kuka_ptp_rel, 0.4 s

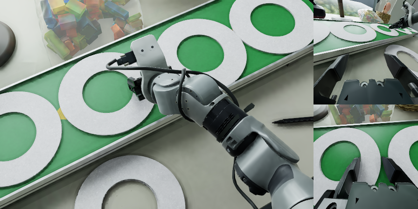R joints -55 -27 23 35 57 43 -25, 453 -160 50, 75 -4 -66, -5 -100 0, 48. L joints 3 27 11 -10 -26 23 -38, 305 164 51, 80 -53 -28, -50 -85 19, 83. Camera 64 26 673, 44 -25 -86, -49 -87 0

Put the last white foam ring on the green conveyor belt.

R: PTP_REL {A1 -0.19, A2 -0.09, A3 -0.13, A4 -0.14, A5 0.09, A6 0.58, A7 -0.18}
R: GRIP(59.0)
L: GRIP(83.2)
